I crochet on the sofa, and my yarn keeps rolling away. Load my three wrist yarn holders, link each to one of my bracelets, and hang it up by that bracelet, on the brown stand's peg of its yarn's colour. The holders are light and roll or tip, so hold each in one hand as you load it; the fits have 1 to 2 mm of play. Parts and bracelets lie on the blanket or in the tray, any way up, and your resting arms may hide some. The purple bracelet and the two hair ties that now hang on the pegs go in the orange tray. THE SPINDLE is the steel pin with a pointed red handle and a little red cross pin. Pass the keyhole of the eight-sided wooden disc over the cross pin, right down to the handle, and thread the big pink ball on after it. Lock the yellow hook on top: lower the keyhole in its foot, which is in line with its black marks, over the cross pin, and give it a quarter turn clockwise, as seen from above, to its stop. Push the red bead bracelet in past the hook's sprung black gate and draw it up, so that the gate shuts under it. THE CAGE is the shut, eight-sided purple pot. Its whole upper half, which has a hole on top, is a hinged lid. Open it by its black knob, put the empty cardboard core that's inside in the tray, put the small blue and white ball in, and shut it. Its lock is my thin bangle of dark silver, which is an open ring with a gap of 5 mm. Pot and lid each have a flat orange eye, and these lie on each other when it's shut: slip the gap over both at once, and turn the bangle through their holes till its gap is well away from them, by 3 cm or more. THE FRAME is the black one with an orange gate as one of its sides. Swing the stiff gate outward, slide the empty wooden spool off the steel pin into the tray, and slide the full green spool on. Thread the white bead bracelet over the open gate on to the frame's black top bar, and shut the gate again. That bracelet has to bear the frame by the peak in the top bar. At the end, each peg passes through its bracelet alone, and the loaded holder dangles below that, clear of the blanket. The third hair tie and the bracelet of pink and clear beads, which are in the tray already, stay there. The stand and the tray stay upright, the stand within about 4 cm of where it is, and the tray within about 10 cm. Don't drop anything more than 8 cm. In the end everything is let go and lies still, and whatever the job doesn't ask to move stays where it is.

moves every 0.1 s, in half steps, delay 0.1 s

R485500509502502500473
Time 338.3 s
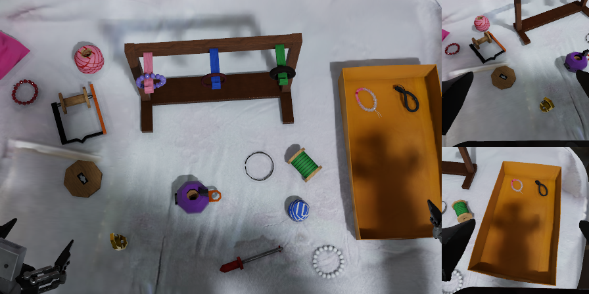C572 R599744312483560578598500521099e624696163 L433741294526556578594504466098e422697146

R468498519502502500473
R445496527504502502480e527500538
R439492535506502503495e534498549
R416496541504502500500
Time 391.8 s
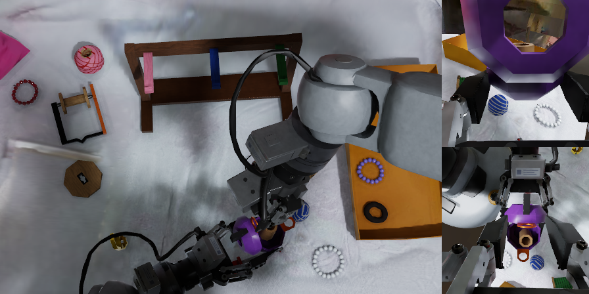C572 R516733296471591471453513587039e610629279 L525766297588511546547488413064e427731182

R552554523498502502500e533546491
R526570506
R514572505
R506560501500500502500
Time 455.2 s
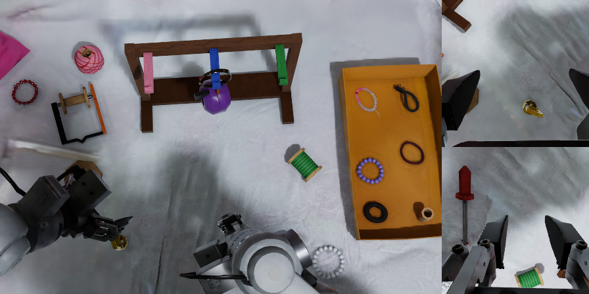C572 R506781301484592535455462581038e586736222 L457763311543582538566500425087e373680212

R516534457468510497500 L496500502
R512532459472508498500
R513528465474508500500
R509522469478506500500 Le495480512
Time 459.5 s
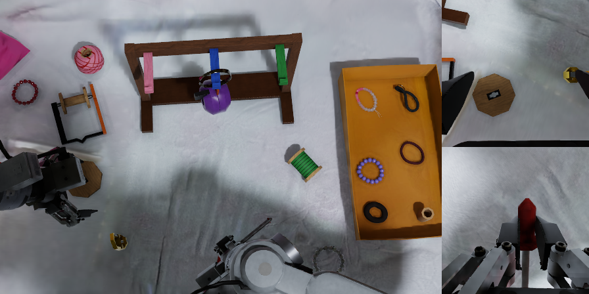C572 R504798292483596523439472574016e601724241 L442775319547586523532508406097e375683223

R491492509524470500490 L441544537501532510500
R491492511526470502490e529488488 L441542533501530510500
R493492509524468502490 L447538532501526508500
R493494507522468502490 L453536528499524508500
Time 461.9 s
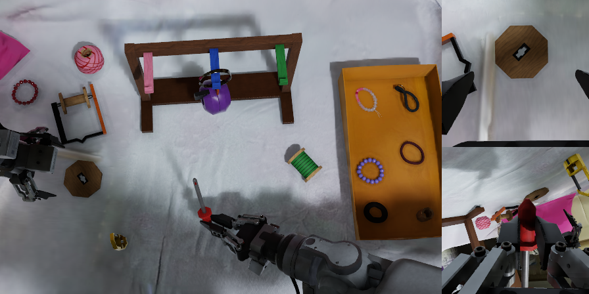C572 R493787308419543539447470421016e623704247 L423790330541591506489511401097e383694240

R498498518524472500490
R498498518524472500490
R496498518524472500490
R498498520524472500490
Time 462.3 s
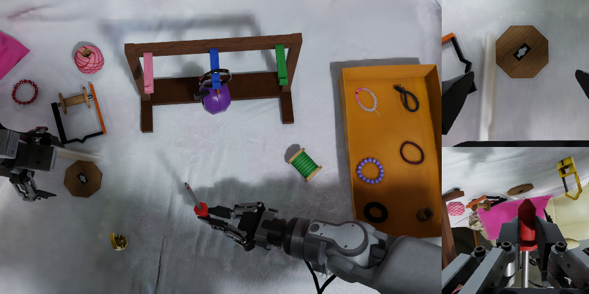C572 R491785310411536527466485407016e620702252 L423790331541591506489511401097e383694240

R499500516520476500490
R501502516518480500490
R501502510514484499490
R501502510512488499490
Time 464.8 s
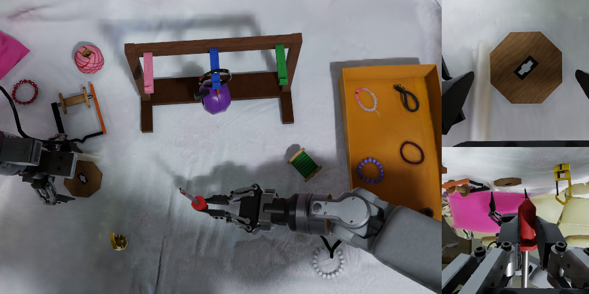C572 R491784313406532513487502401016e615703258 L430802332542590506490512401097e388699244

L506514499
L506516499
L508516499
L504510498
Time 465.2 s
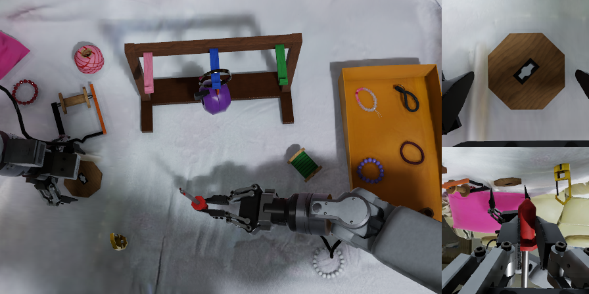C572 R490784313406532513487502401016e615703258 L431805332542590506490512401097e389701245

L502506496500500500460
L500504498500500500460
L500502496500500500460
L500500498500500500460
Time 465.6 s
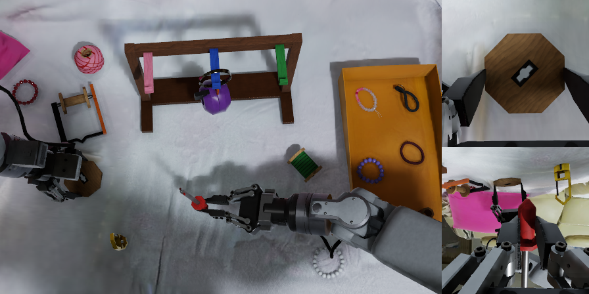C572 R490784313406532513487502401016e615703258 L431806332542590506490512401075e389701245

L500502498500500500460
L502502498500500500460
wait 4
L504486498
L504470498
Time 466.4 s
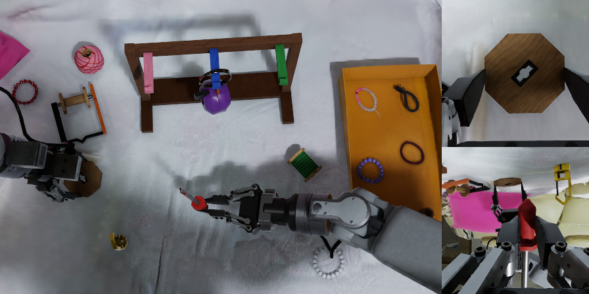C572 R490784313406532513487502401016e615703258 L431806331542590506490512401075e389701244

L506452499
L508444501
L537426489499502494490
L564414479495504490490
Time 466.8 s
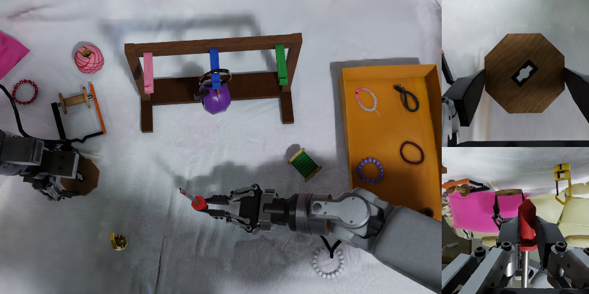C572 R490784313406532513487502401016e615703258 L432797330542590506491511401075e386697242

L579408473495506488490
L579410471495506488490
L577410470495506488490
L579410471495506488490
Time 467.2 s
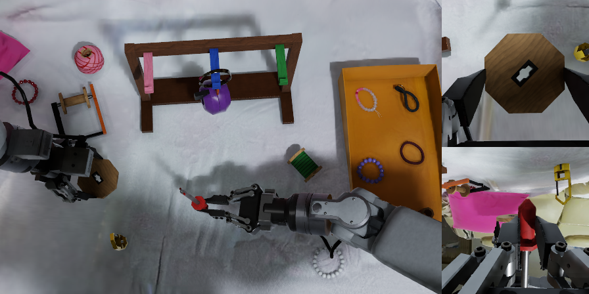C572 R490784313406532513487502401016e615703258 L446780324550587500489507401075e383693240

L575412472495504488490
L571414472495504488490
L562424473495504490490
L556432477497504492490
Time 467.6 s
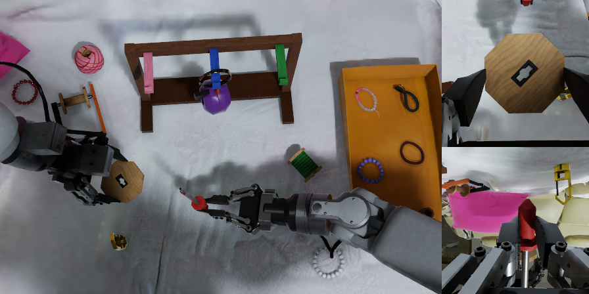C572 R490784313406532513487502401016e615703258 L460763318557582495488503401075e381690240

L544448484499504494490
L533458487499504494490
L517476493
L506490499
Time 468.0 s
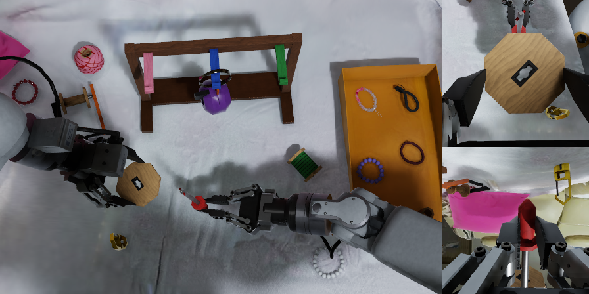C572 R490784313406532513487502401016e615703258 L468754315560580493486502401075e381690240

L502496500
L502496500
L502496500
L502496500
L502496500
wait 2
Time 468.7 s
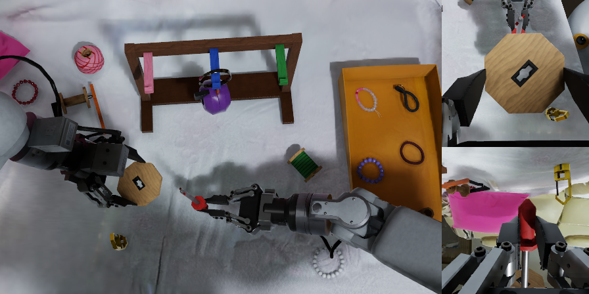C572 R490784313406532513487502401016e615703258 L468753315560579493485502401075e381690241

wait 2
L528498496500498498490
L551498494500496496490
L543500492
L531502491498500498490
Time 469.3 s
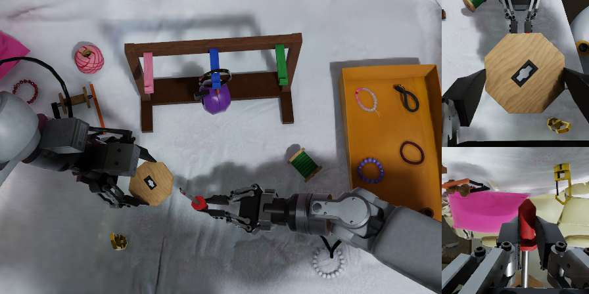C572 R490784313406532513487502401016e615703258 L474752315562578494487502401075e382691241

L531502495498498498490
L535500495
L527500494500498498490e501496506
L516502495e498492504
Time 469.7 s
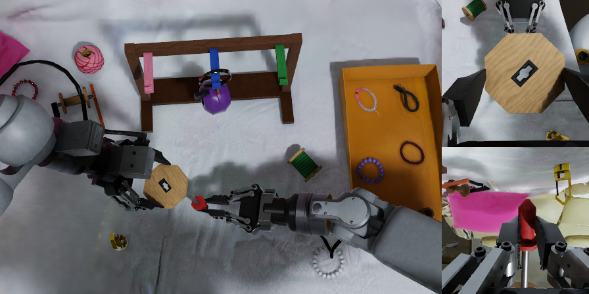C572 R490784313406532513487502401016e615703258 L481752314563577494488502401075e383693243

L510506497
L510506501
L512508499500500498490
L510508499
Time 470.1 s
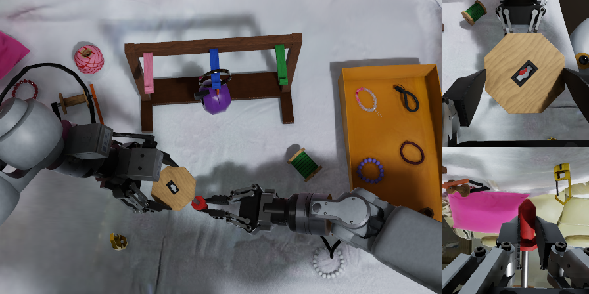C572 R490784313406532513487502401016e615703258 L483753313564577494489502401075e384693243

L510510497
L510508499
L506508499
L502506498
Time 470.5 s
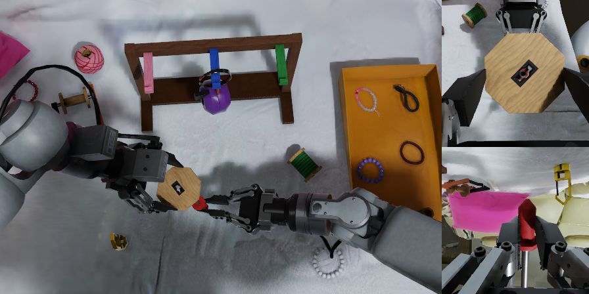C572 R490784313406532513487502401016e615703258 L485754313564576494489502401075e384694244

L498504500
L498504500
L498504500
L498504500
L498504500
hold
L500506500
L500506500
L502510500
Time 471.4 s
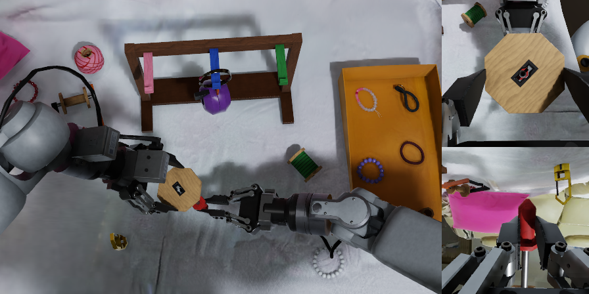C572 R490784313406532513487502401016e615703258 L486754313564576494489502401075e385694244

L502512500
L504512500
L504512500
L504514500
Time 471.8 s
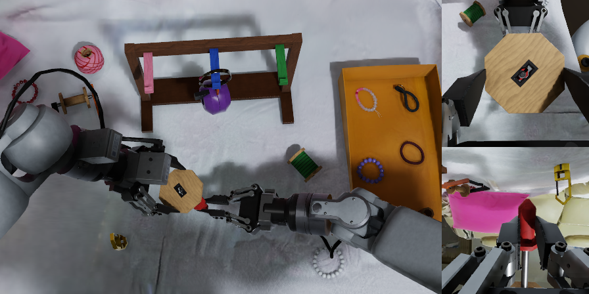C572 R491784313406532513487502401016e615703258 L486756313564576494489502401075e385695244

L502514500
L504514498
L504514498
L504514498
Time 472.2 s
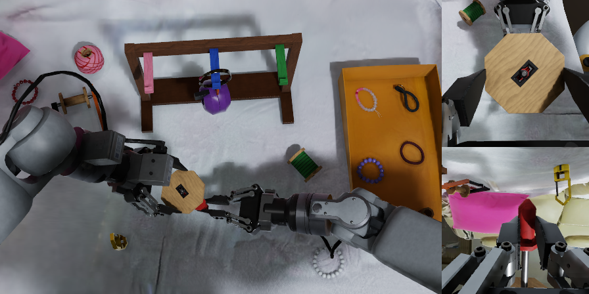C572 R491785313406533513487502401016e615703257 L487759313564576494489502401075e386696244

L502508500
hold
hold
hold
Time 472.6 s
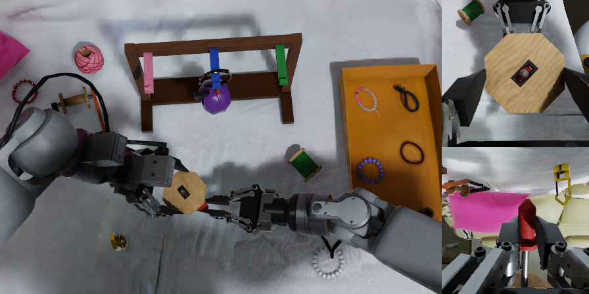C572 R491785313406533513487502401016e615703257 L487760313564576494489502401075e386697244

L506524499
L514546499
L516554495
L512542499
L510534499
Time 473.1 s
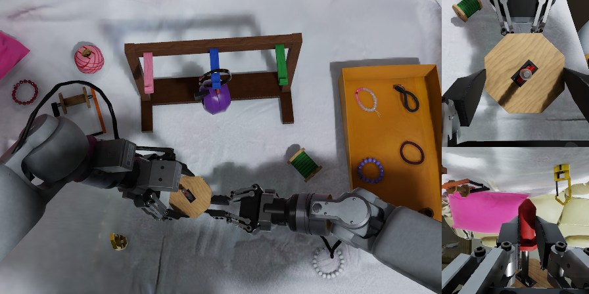C572 R491785313406533513487502401016e615703257 L490768313564576494489502401075e388700245

L506520501
L504516500
L504518500
L506520499
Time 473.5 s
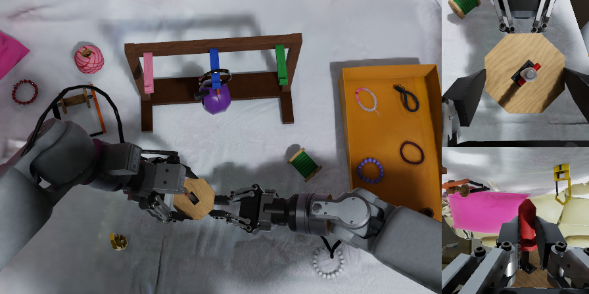C572 R491785313406533513487502401016e615703257 L491772313564576494489502401075e390702245

L504516498
L504512500
L504514500
L506514501
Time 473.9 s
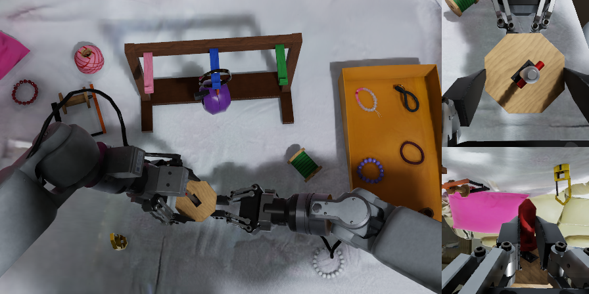C572 R491785313406532513487502401016e615703257 L492775313564576494489502401075e391703245

L504512498
L502504500
hold
L502500500498498498514
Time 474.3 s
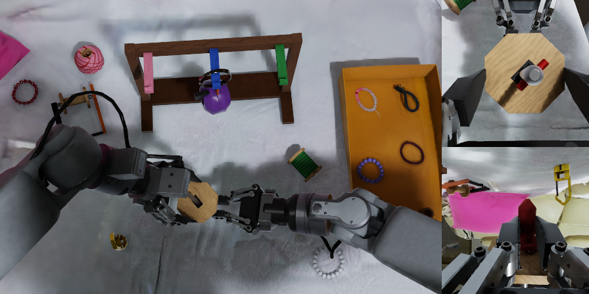C572 R491785313406532513487502401016e615703257 L493777313564576494489502401075e391704245

L502500500498498498514
L500500500500500500512
hold
hold
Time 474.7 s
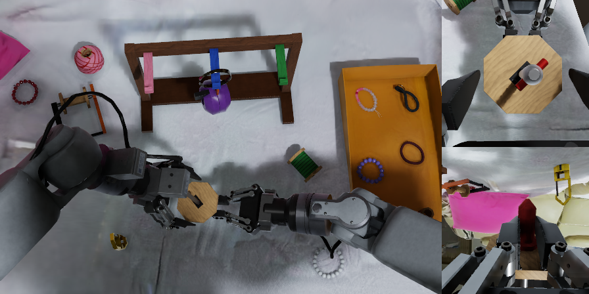C572 R491785313406532513487502401016e615703257 L493777312565576494489501401087e391704245

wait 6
L480476502
L459452505
L444446523502490498500
L445456531500484498500
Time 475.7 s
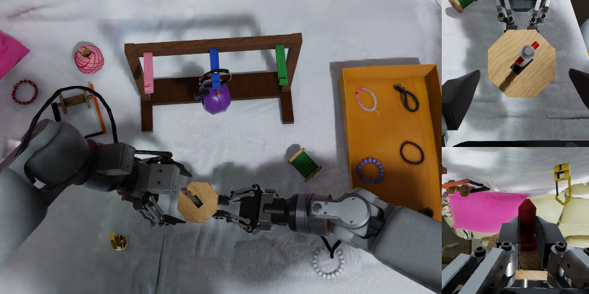C572 R491785313406532513487502401016e615703257 L487771314565576495490502400087e388700244

L446490544498472500500
L451512558500464498500
L449526560498460498500
L446526564498460500500
